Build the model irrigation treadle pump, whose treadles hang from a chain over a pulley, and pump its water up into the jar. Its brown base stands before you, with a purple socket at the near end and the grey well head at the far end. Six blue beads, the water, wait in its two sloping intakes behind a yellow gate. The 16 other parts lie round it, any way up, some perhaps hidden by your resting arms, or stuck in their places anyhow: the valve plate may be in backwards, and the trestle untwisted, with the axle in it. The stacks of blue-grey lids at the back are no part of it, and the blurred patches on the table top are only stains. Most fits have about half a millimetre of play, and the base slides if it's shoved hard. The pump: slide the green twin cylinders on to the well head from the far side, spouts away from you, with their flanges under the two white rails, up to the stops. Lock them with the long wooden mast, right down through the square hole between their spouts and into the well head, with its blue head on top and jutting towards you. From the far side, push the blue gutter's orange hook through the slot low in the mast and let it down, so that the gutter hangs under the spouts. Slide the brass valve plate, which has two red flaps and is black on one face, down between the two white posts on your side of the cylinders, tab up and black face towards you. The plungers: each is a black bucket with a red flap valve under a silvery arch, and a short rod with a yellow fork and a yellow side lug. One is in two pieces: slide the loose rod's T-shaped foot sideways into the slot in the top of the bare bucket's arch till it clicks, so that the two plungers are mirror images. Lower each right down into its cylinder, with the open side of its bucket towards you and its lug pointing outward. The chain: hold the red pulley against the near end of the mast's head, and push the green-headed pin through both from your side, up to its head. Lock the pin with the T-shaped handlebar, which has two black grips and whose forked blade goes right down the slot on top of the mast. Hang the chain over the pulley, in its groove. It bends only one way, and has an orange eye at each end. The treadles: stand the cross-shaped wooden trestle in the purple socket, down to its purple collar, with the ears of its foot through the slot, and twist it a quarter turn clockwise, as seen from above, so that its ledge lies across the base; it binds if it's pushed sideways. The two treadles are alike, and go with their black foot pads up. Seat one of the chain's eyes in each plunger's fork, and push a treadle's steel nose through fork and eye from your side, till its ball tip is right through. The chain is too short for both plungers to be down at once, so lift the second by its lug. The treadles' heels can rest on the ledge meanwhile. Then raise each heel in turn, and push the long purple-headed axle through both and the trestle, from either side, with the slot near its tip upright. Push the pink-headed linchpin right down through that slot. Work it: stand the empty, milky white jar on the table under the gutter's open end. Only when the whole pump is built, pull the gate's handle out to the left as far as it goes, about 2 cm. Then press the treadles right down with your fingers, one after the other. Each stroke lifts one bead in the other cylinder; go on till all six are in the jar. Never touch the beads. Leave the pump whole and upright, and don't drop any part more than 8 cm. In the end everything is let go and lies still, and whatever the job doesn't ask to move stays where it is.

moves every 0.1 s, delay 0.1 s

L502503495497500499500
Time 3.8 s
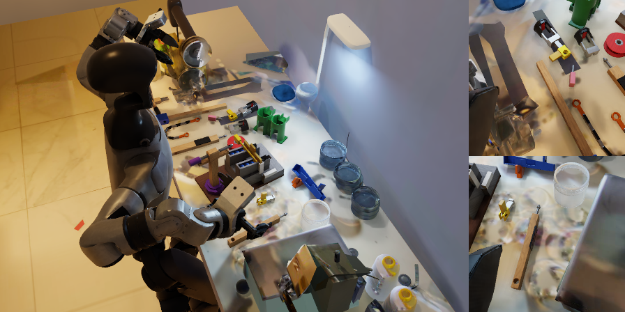C548 R509698389557560556568502427081e440676359 L456701532580558488488495401082e401694503

L505506490493500498500
L510511482488501496500
L514515477484501496500e497508496
L519518472482503496500e499510497
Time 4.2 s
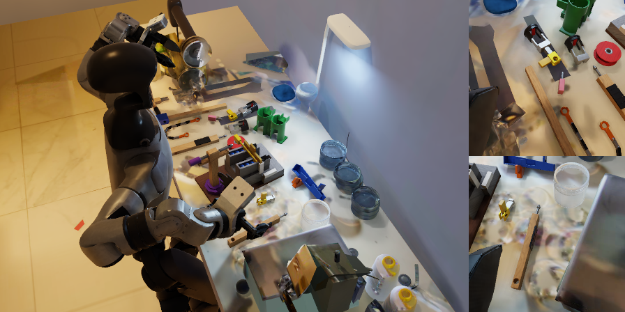C548 R509698389557560556568502427081e440676359 L459703528583553483489486402082e401696503

L523518468481505496500
L518513476486504497500
L518513475487506498493
L521513473487507498493
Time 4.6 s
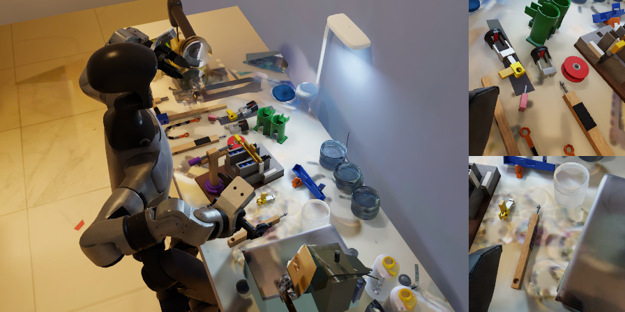C548 R509698389557560556568502427081e440676359 L465709520585545471484468407080e402701502

L521512472487507498500
L522511470488508500493
L524510468488509500493
L524510467488510500500
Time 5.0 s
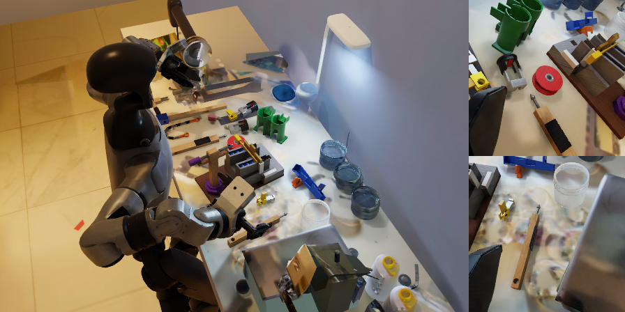C548 R509698389557560556568502427081e440676359 L474712511583536458476455414071e406706504

L523509465489511500493
L524507464490511501494
L524506463490512501500
L522505462491513501493
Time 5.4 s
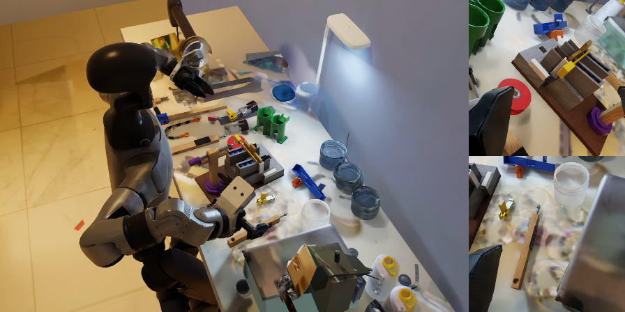C548 R509698389557560556568502427081e440676359 L483714500578529444466446423063e413710506

L521504462492513502493
L521503463493513502500
L519502462494514502494
L518501461495515502494
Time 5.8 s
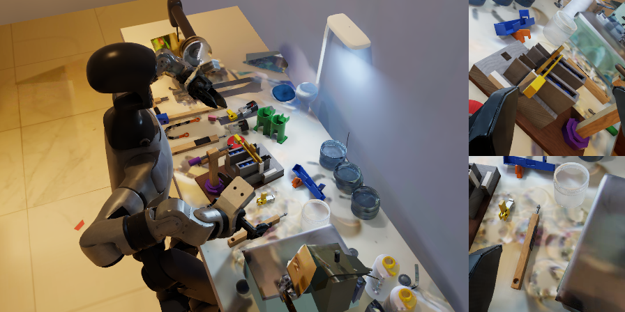C548 R509698389557560556568502427081e440676359 L492715488568524431455440434055e423713508

L517500461496515503500
L516500460497515503493
L515500460498516504493
L513500462499515503500
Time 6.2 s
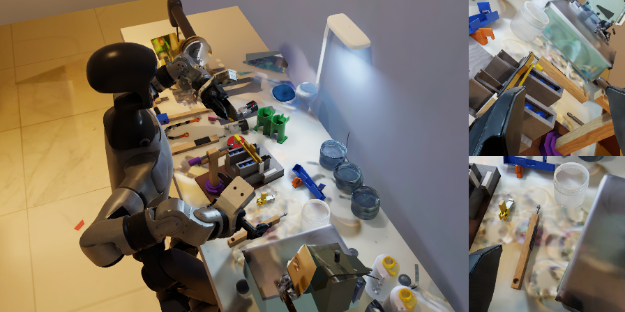C548 R509698389557560556568502427081e440676359 L499714475555521419445436446046e435714509

L511500462501516504494
L509499460503517503494
L507499467504515503500
L506502468506515503493
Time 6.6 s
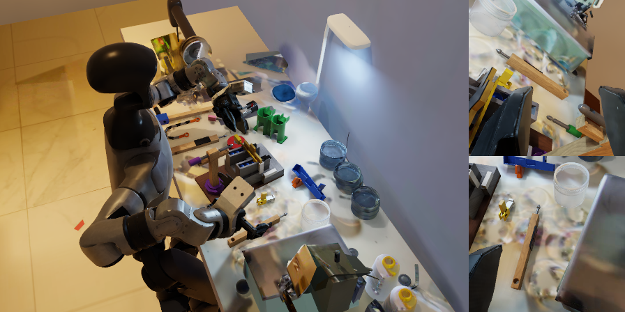C548 R509698389557560556568502427081e440676359 L504712461538523410437435457039e449713507

L506501465509517503493e536480491
L504501463511519503491e538475489
L502504466513519503494
L500506471514518503500
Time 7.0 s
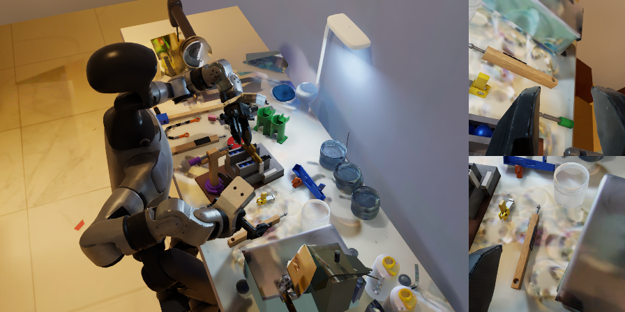C548 R509698389557560556568502427081e440676359 L506712449518533407431437465028e462707503

L499507476516516502500
L498509483518514501500
L498509487519514500500
L498509492520512500500
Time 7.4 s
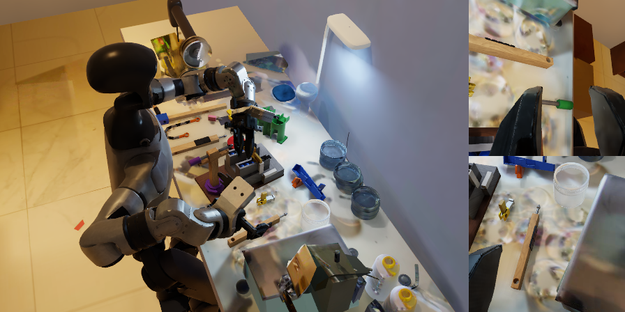C548 R509698389557560556568502427081e440676359 L505714440498549413426440468027e472698497

L499510496521511499500
L500510502522509498500e511468486
L502509505522509497500e508468486
L503508509521507497500
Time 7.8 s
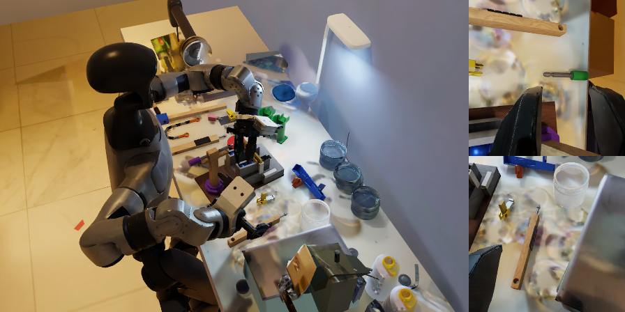C548 R509698389557560556568502427081e440676359 L505718439488569429422449464027e477689492

L504508513522506497500
L506506518523504495500
L508504520523504494500
L509502524523502493500
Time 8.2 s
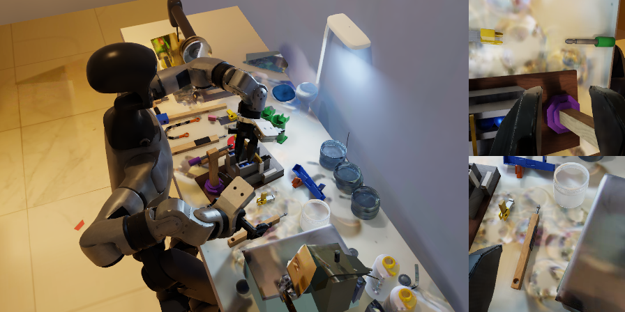C548 R509698389557560556568502427081e440676359 L505721443485585450418461459027e479680487

L511501526523501492500
L512498529523501492500
L511496528522501492500
L509496521516500493500
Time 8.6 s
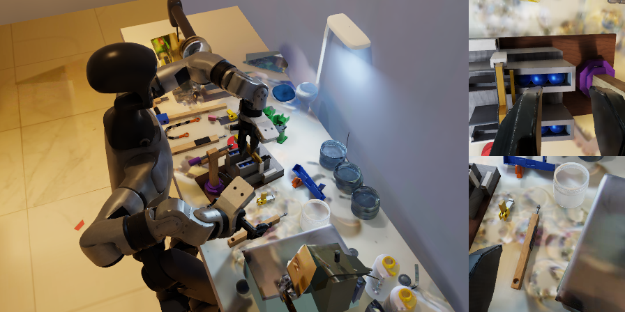C548 R509698389557560556568502427081e440676359 L508722452489596473415477452027e479675484

L508495517513500494500
L508494516511500494500
L509493516511500494500
L508493513509500494500
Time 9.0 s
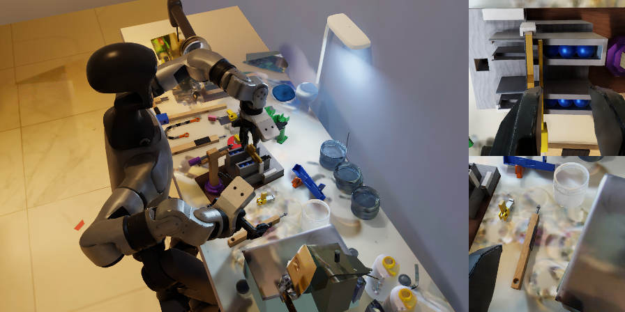C548 R509698389557560556568502427081e440676359 L509722458493599487414488450027e478672483

L507493509507500495500
L506493508505500495500e497488496
L506493508505500495500e496488496
L504493506504500497500
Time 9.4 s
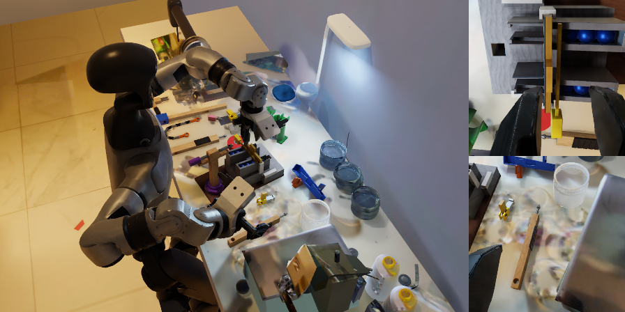C548 R509698389557560556568502427081e440676359 L510721461497600494414494449027e478670483

L505494507505499497500
L506493508505499496500
L506493506504500496500
L506493505503500496500
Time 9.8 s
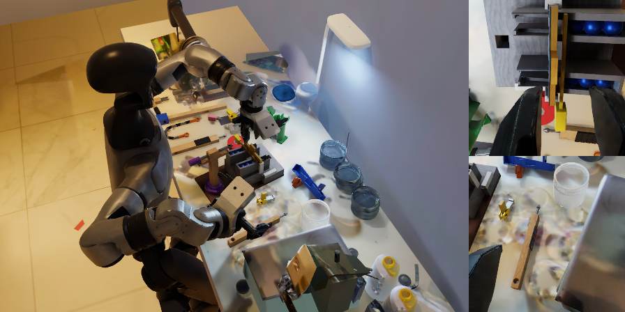C548 R509698389557560556568502427081e440676359 L510721463497600497414496449027e477669482

L506493504503500496500
L506493503503500496500
L505493503503500496500
L505492502502500496500
L505492502502500496500
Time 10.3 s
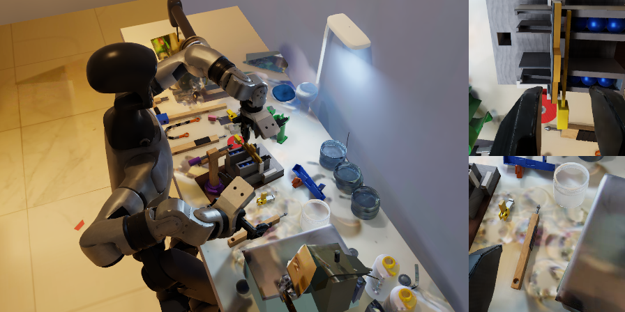C548 R509698389557560556568502427081e440676359 L510722464497600498414497448027e477669482

L505492501502500496500
L505492501502500496500
L505493501502501497500
L505493501501501497500
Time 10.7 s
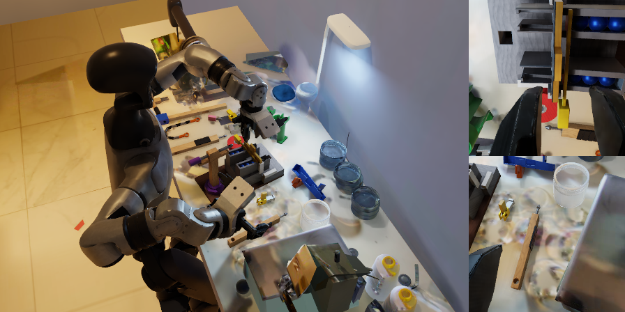C548 R509698389557560556568502427081e440676359 L510721464497600499415497448027e477669482

L505493501502501497500
L506492502502500496500
L506493503502500496500
L506493502502500496500
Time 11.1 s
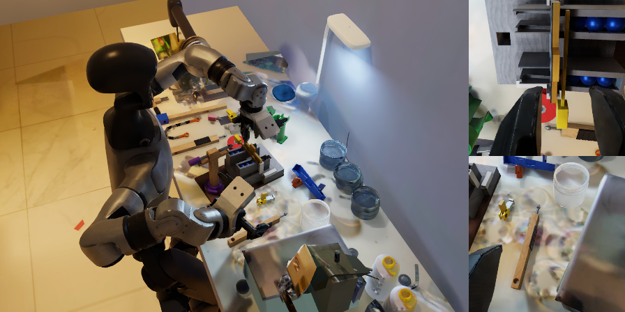C548 R509698389557560556568502427081e440676359 L510721464497600499414497449027e477669482

L506493502502500496500
L506493502502500496500
L505493502502500496500
L505493502502500496500
L505493501501500497500
L505493501501500497500
L505493502501500497500
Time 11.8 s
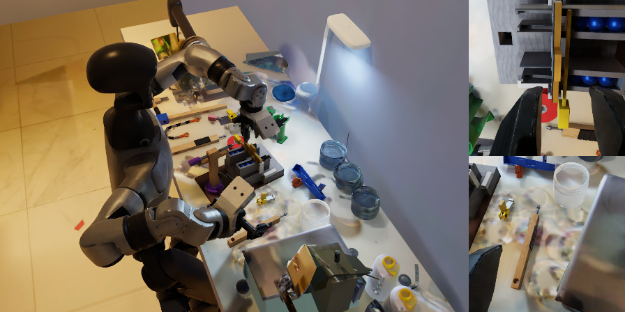C548 R509698389557560556568502427081e440676359 L510721464497600499414497449027e477669482

L505493502502500496500
L506493502502500496500
L505493502502499497500
L505493502502500497500
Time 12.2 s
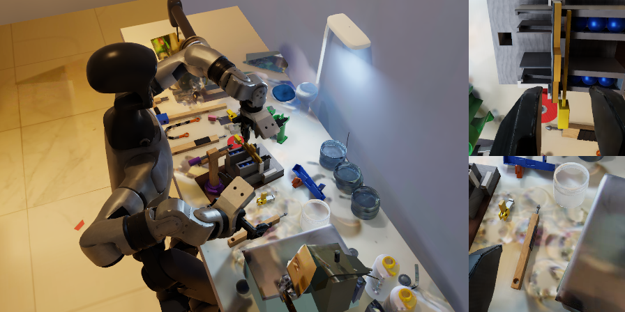C548 R509698389557560556568502427081e440676359 L510721464497600499414497449027e477669482

L505493502502500497500
L506493502502500496500e499496499
L506493502502500496500e499496499
L506492502502500496500e499496499
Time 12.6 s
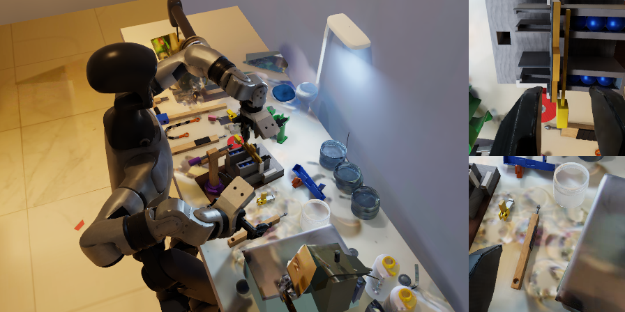C548 R509698389557560556568502427081e440676359 L510721464497600499414496449027e477669482

L506492502502500496500e499496499
L505493502501500496500
L505493501501500496500
L505494501502500497500
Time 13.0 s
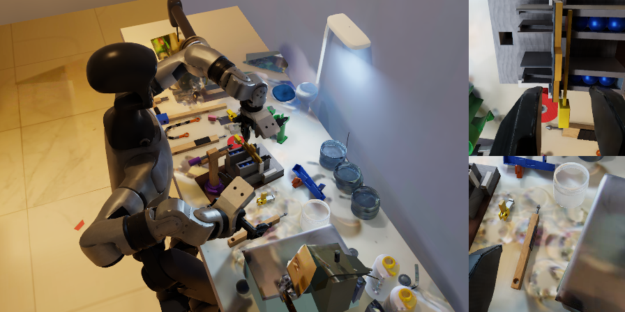C548 R509698389557560556568502427081e440676359 L511721464498600499414497449027e477669482

L505494501502500497500
L505494502502500497500
L505493502502500496500
L505493503502500496500
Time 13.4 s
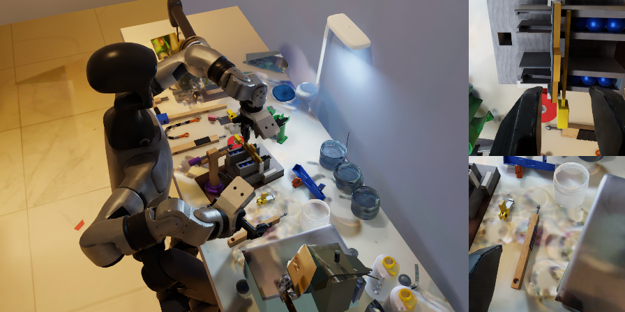C548 R509698389557560556568502427081e440676359 L510721463497600499414497449027e477669482

L505493502502500497500
L505493502501500497500
L505493502501500497500
L506493502502500496500
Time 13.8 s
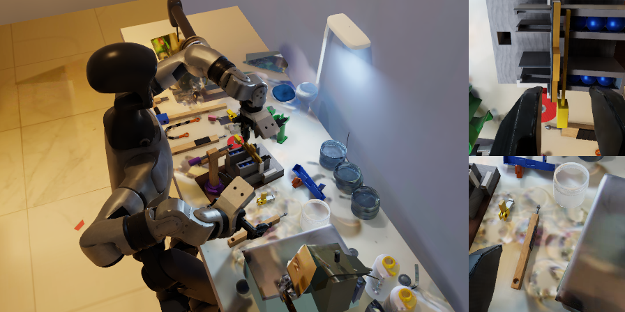C548 R509698389557560556568502427081e440676359 L510721464497600499414497449027e477669482

L506493502502500496500
L505493502502500496500
L505493502502500496500
L505493502502500497500
L505494502501500497500
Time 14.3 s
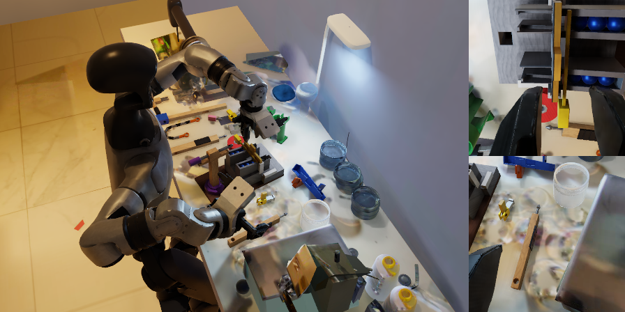C548 R509698389557560556568502427081e440676359 L510721464497600499414497449027e477669482

L505494502502500497500
L506493502502500496500
L506493502502500496500
L505493502502500496500
L505493502502500496500
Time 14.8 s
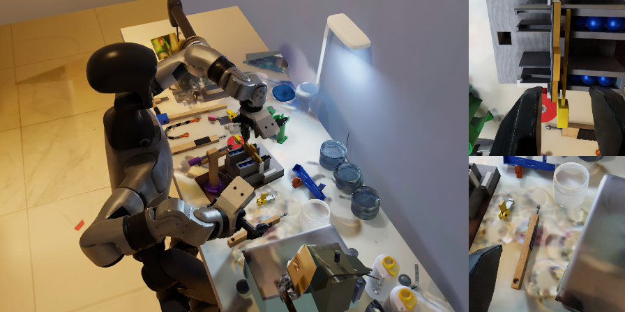C548 R509698389557560556568502427081e440676359 L510721464497600499414497449027e477669482

L505493501501500497500
L505494501501500497500
L505494502501499497500
L506493502502500496500
